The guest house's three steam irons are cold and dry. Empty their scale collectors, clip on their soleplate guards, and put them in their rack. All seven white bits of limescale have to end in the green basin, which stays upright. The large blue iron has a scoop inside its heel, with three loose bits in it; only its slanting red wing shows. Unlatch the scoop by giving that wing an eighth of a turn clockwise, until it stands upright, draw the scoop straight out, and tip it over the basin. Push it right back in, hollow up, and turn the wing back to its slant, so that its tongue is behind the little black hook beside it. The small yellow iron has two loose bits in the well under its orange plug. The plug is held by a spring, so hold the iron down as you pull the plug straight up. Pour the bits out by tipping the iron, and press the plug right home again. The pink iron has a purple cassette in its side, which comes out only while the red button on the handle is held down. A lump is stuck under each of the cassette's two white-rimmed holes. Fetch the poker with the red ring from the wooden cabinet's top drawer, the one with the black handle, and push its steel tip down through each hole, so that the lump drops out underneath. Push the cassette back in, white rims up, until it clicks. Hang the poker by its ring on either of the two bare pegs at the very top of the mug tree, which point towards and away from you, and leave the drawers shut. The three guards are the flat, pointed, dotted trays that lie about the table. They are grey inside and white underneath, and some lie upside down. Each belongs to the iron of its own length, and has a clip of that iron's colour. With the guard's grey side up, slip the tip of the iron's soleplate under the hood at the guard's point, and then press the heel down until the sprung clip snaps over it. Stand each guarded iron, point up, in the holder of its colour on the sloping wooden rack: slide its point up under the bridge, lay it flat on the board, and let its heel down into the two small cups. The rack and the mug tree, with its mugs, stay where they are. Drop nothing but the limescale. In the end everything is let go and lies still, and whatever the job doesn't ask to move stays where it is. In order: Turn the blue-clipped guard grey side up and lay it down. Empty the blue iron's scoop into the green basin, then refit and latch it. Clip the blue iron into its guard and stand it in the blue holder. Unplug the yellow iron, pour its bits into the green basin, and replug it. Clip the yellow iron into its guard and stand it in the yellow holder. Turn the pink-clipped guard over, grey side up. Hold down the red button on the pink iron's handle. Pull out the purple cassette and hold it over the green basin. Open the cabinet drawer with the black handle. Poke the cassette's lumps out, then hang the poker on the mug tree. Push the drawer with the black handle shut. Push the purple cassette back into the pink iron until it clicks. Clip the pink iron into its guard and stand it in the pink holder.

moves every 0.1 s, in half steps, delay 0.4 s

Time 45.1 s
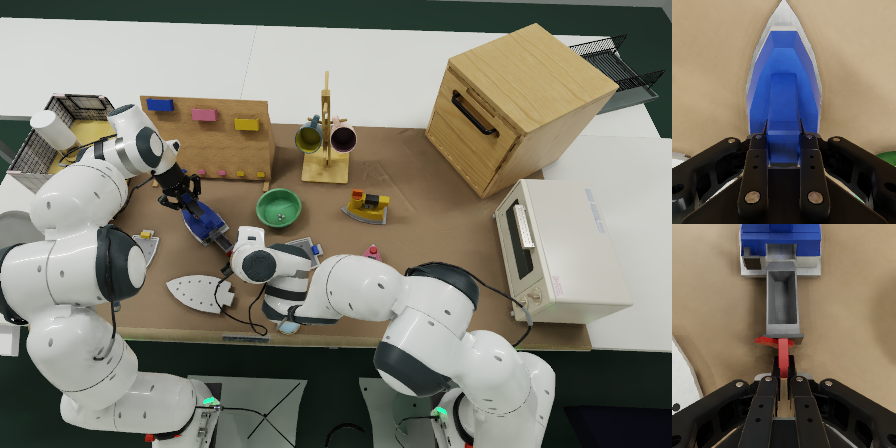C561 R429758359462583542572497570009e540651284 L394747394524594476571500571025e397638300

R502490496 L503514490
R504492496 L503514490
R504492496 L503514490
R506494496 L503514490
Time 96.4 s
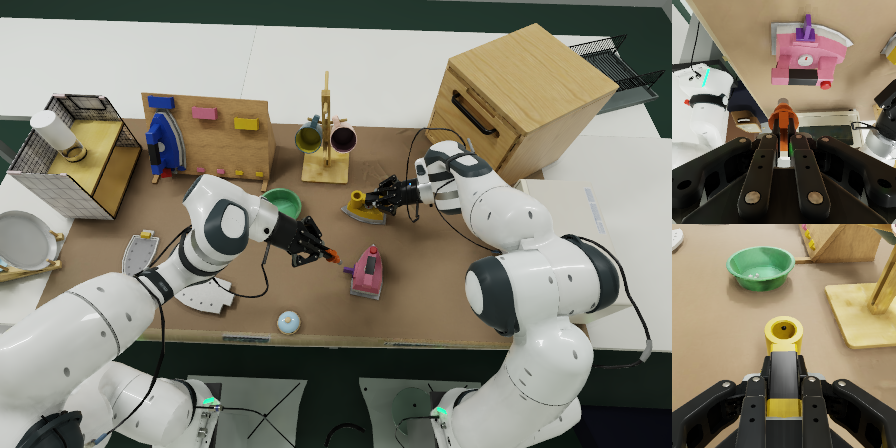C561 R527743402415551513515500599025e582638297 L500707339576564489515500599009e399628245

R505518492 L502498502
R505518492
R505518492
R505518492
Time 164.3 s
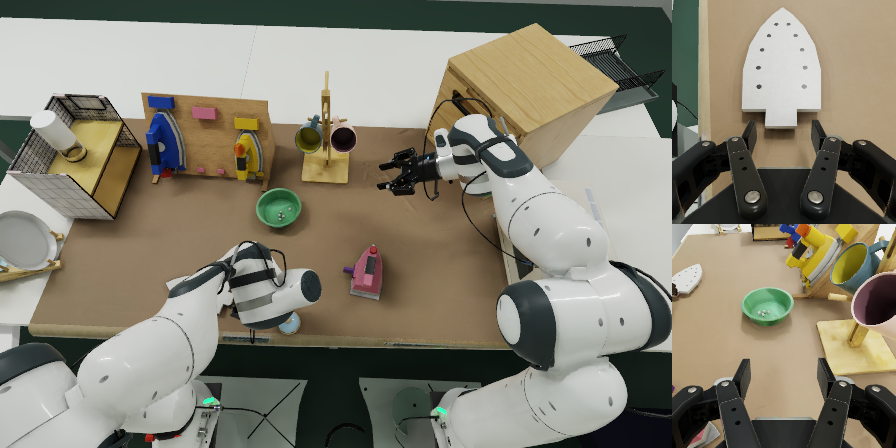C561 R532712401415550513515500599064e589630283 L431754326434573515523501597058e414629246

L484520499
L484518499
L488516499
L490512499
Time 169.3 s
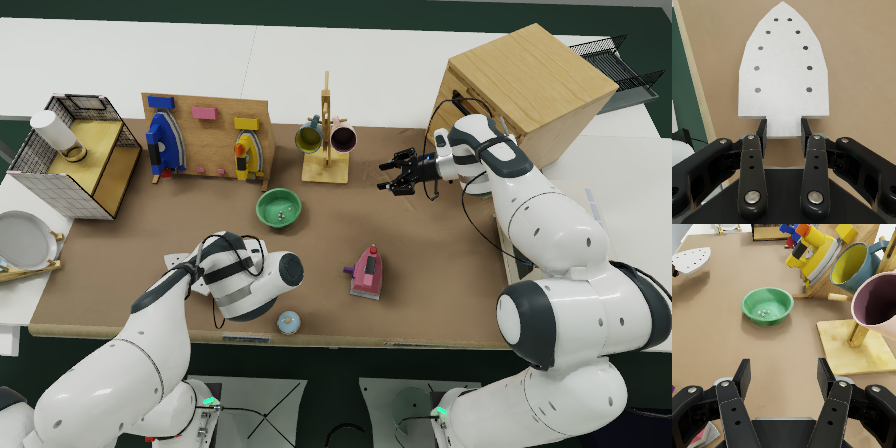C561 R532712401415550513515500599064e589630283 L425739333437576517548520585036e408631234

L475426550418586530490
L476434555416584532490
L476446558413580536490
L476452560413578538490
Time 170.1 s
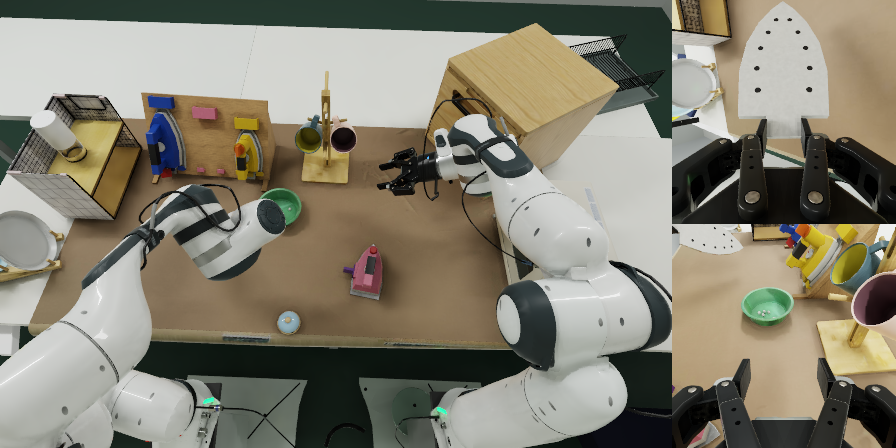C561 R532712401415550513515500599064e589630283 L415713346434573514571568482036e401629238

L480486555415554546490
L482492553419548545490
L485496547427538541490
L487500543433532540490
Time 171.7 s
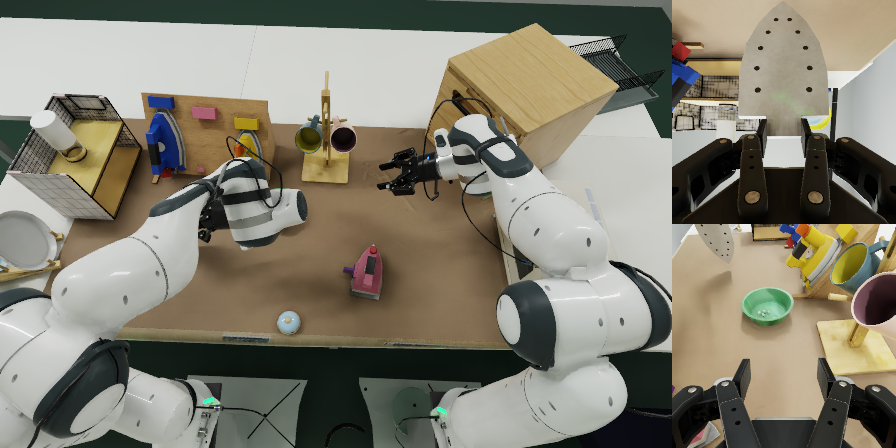C561 R532712401415550513515500599064e589630283 L404709365410541513487503401036e409628267

L504500506498498504490
L502502504
hold
hold
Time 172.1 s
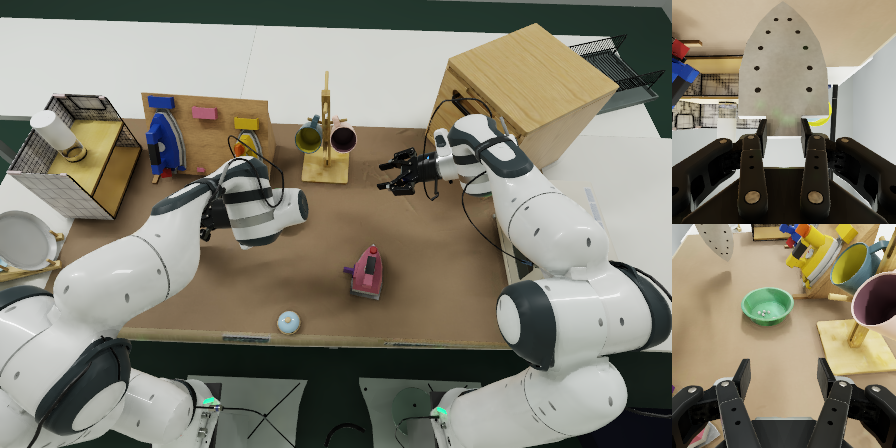C561 R532712401415550513515500599064e589630283 L404708365409539512487502401036e409628268

hold
hold
hold
hold
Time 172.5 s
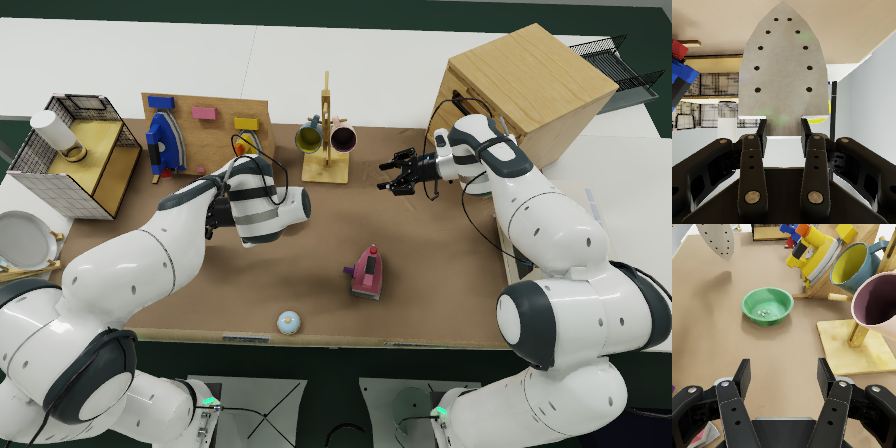C561 R532712401415550513515500599064e589630283 L405708366408537511488500401036e410628270

hold
hold
hold
hold
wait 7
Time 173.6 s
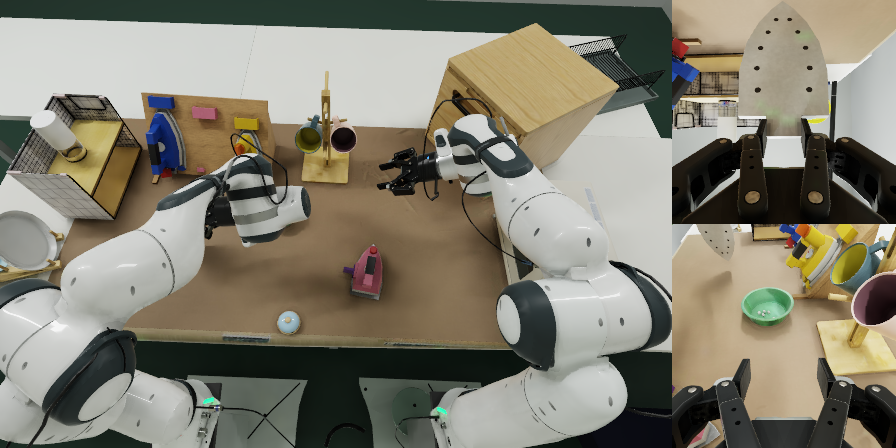C561 R532712401415550513515500599064e589630283 L405708366408538511488501401036e410628270

hold
hold
hold
hold
L502514502
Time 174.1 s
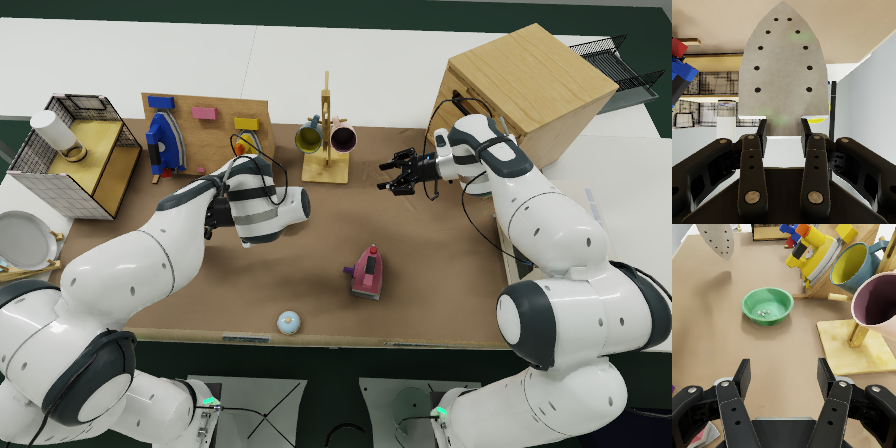C561 R532712401415550513515500599064e589630283 L405708366408537511488501401036e410628270

L502526502
L512542501498500498490
L522556502498500496490
L546562499497500488490
L568566497495498482490
L583568494496496478490
L591572494494496474490
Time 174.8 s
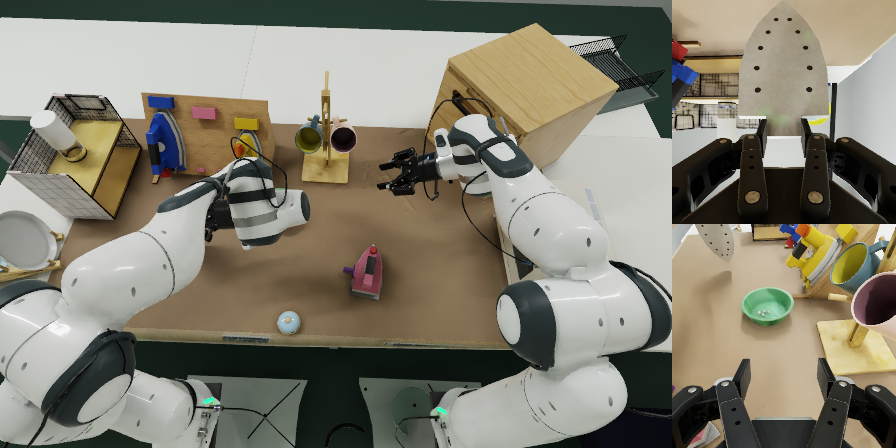C561 R532712401415550513515500599064e589630283 L405710365408538512488501401036e410628270

L594586496492496469490
L592596498492494469490
L586606498492494469490
L580614497492494469490
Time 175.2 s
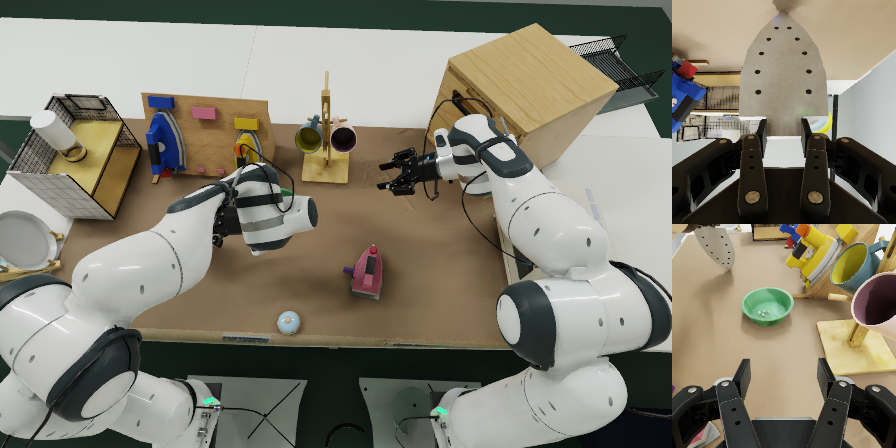C561 R532712401415550513515500599064e589630283 L412717364411543514486502401036e411629272

L572618497490492471490
L568618497490492471490
L560616496490492471490
L554614496492494473490
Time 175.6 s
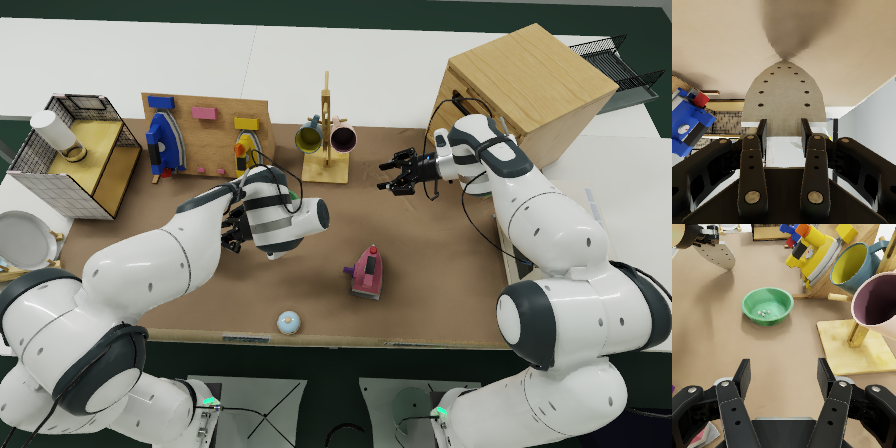C561 R532712401415550513515500599064e589630283 L423726363417554514485503401036e413629274

L542604497492494475490
L530594496491494479490
L522584496493492481490
L518576495493492481490
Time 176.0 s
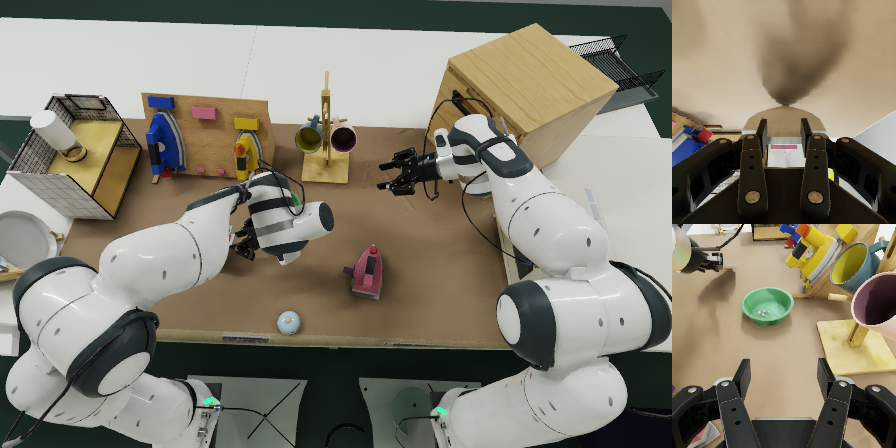C561 R532712401415550513515500599064e589630283 L431740363425565513485503401036e415631279

L515564493493494485490
L513554493495494488490
L511540493495494492490
L509530493494494494490
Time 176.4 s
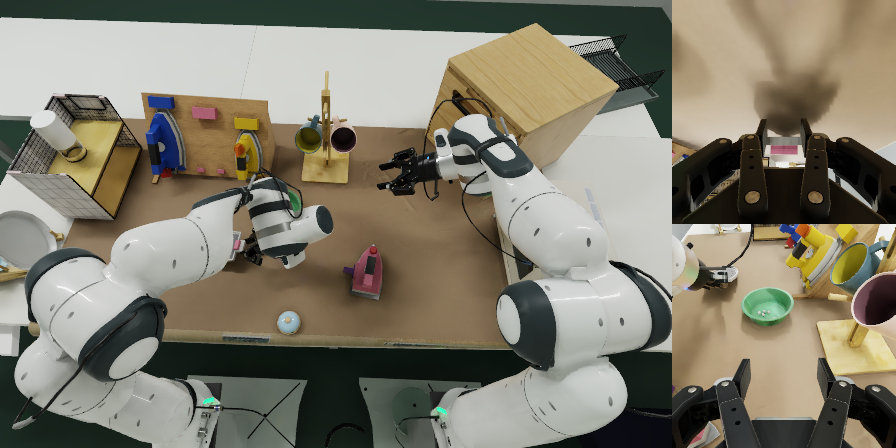C561 R532712401415550513515500599064e589630283 L435751363431571512485502401036e416632284

L509526493494494494490
L509524493496494494490
L509524493496494496490
L509524493496494496490
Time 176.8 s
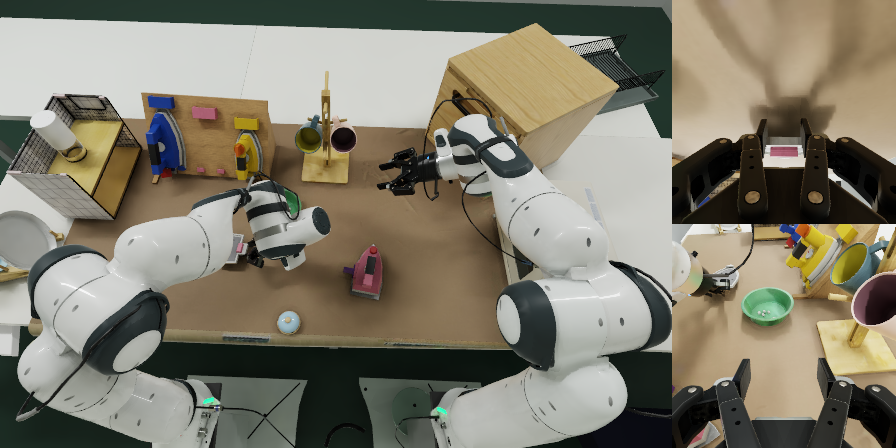C561 R532712401415550513515500599064e589630283 L436755363434574511485502401036e416633285

L506520494496494496490
L504516498496496498490
L504508500
L504500502
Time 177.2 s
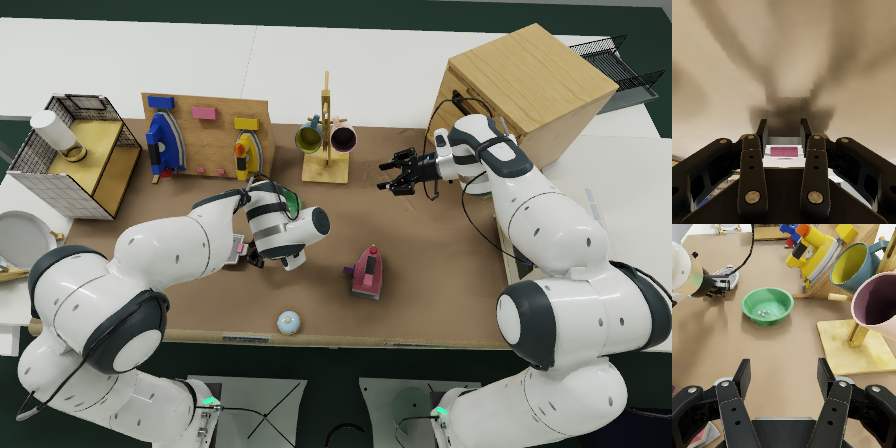C561 R532712401415550513515500599064e589630283 L437756363435575511486502401036e416633286

L506496504
L506494504
L504494504
L502494502
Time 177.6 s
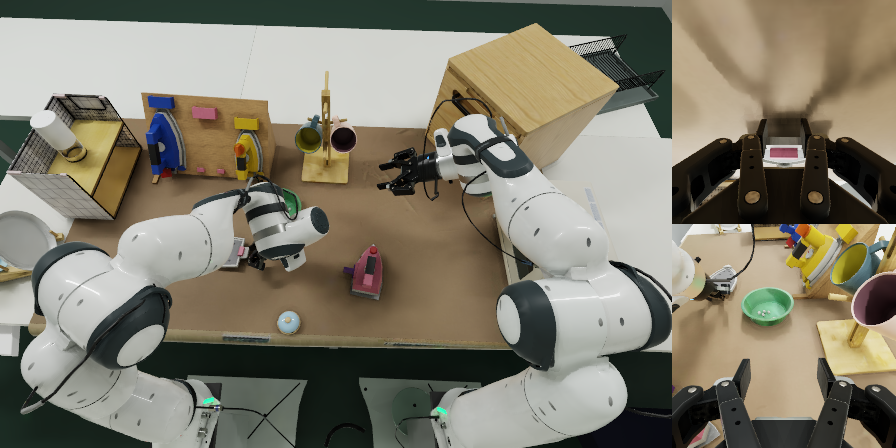C561 R532712401415550513515500599064e589630283 L437759362435576508488500401036e416634287

L500496502
L498496500
L496496500
L496496500
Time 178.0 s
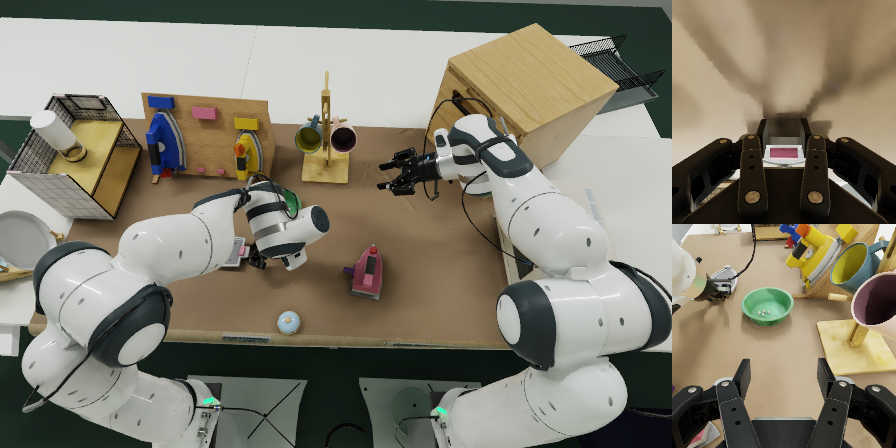C561 R532712401415550513515500599064e589630283 L437759362436576508489501401036e416634288

L496496500
L496496500
L496496500
L498496502
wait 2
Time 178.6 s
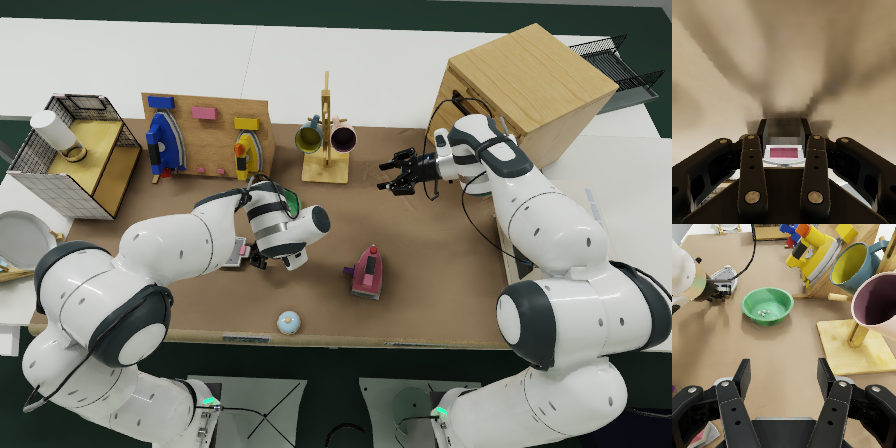C561 R532712401415550513515500599064e589630283 L438759362436576508488501401036e416634288

hold
hold
hold
R500500496496502498500 L500500500500500500520
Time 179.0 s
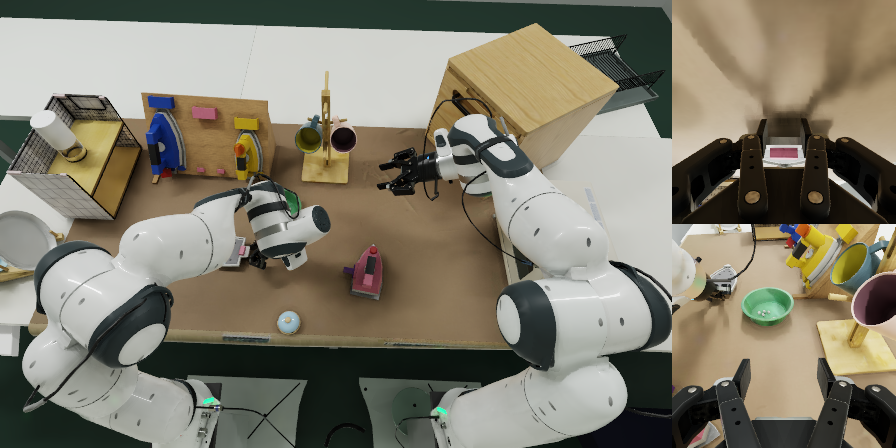C561 R532712401415550513515500599064e589630283 L437758362435576508489500401036e416634288

R499502492492506493500 L500500500500500500520
R499504482483512483500 L500500500500500500520
R498504472474518472500 L502500500500500500514
R497504456463530461500
R496502442455538453500
R495504427452550447500 L506492498
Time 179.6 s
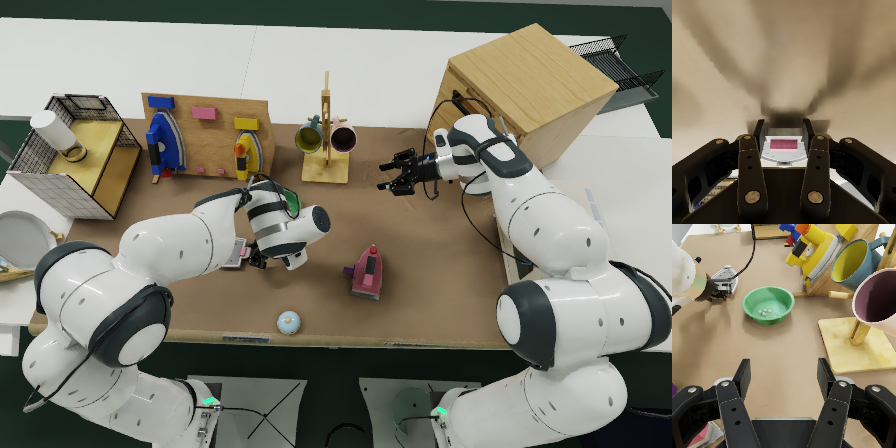C561 R532712400415552512516503599064e589630283 L437758362435576508489500401048e416634288

R495506420452556445500 L512480499
R496508412454566447460 L528452496
R498512410457572449460 L545428493
R501514404461580451460 L571428485495500480500
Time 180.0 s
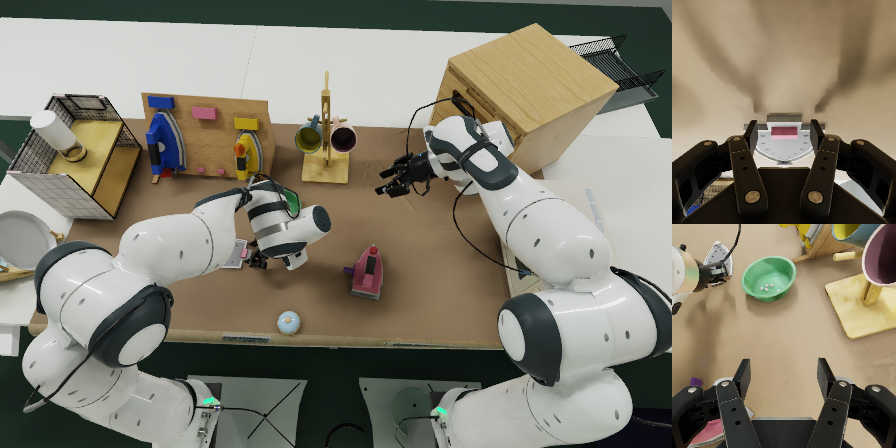C561 R532714396429570508530520593064e588628278 L438758362435576508489501401055e416634287

R501516404465584456460 L592436476493502459500
R501512426478564468467 L566456478494500466500
R501512420480570475477 L571474481493502451500
R504514408478580474487 L586492478492502435500
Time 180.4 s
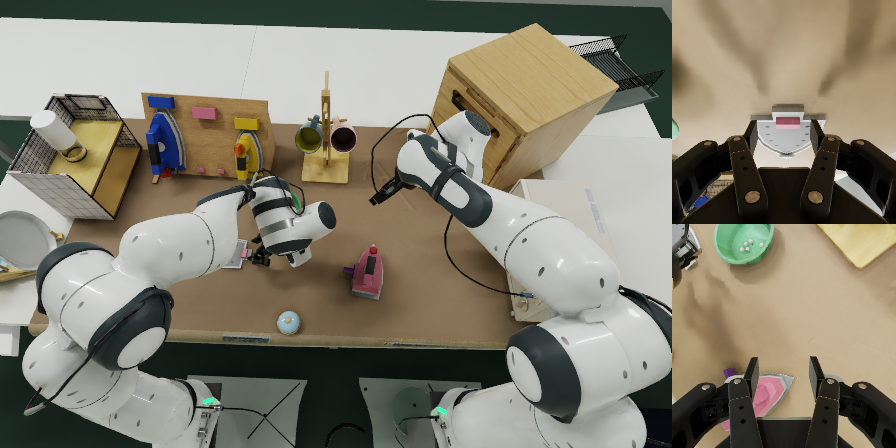C561 R531715384455589505564529571042e587626269 L442753363435576508488501401055e417634286

R504518390475596480500 L600500475489504421482
R498518376477604484500 L600498473490504417482
R503530396485582491500 L598494471492502415468
R512542419490558493500 L596494471494502415484
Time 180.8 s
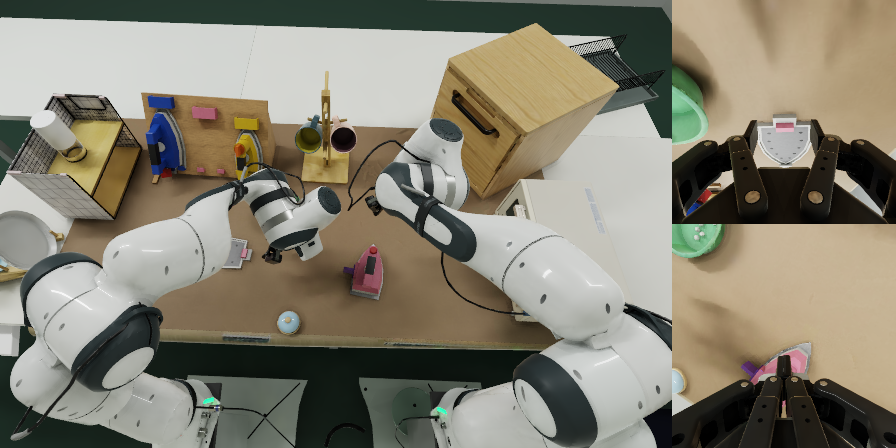C561 R530717375472596504587524542002e587625262 L453746361447585506487499401055e415632281

R519552451496532496499 L594494472494500417486
R518560475500516498499 L592496476496500418500
R515552489502508500499 L592496478495498420500
R511542493 L592496480495498420500
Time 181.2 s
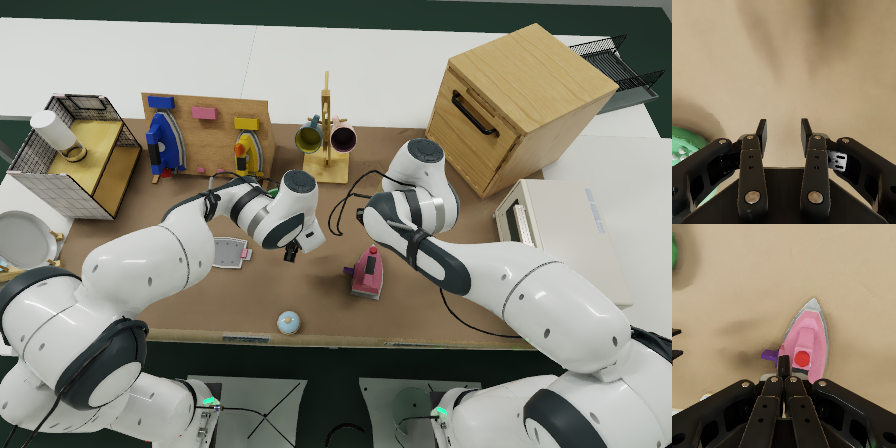C561 R527720360482598502598518490000e588625254 L474746357493600497483495402031e412629274

R504526496 L587504482495498429500
R500518498 L583512488494496437500
R498512498 L562532496497494460500
R498510498 L546546501499494480500
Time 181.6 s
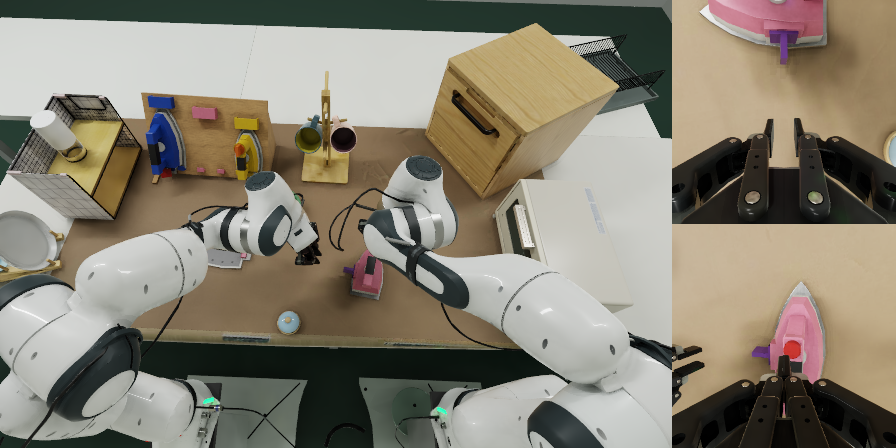C561 R529727356484599502597516480000e588625251 L492744352537592489479497402023e411629272

R498510498 L526546508500492494500
R498510498 L519534511502492498500
R498510496 L511522515502492500500
R498506496 L503514516502490500500
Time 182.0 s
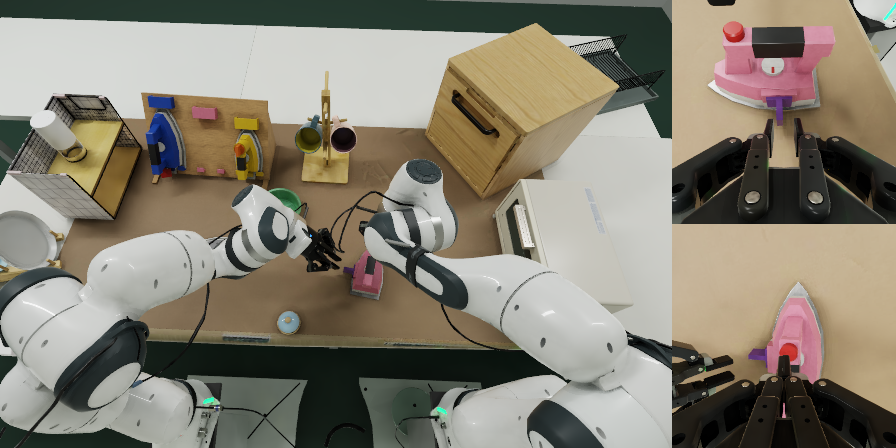C561 R530728356484599502597516480000e588625251 L506745348564575484477500403023e412630275

L499510516502490502500
L497508514502490502500
L497508514502490502500
L495510514502490502500
